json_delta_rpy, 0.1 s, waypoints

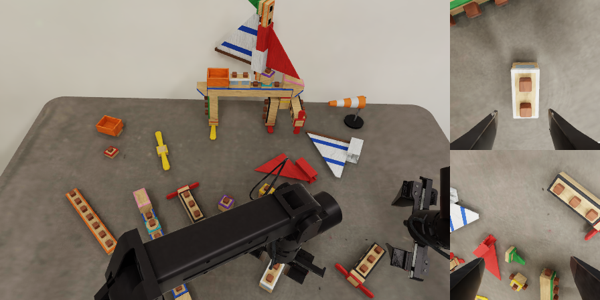R 276 -320 183, 48 3 -88, -85 25 -46, 75. L 229 -99 80, 1 0 -100, -51 -86 0, 45. Camera 6 11 716, 65 0 -76, 2 -100 1

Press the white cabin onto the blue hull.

{"right": {"position": {"x": 0.3, "y": 0.8, "z": -0.2}, "rotation": {"roll": 0.1, "pitch": 0.0, "yaw": 0.2}, "grip": 0.87}, "left": {"position": {"x": 0.0, "y": -2.0, "z": -30.0}, "rotation": {"roll": 0.1, "pitch": -0.5, "yaw": 0.6}}}
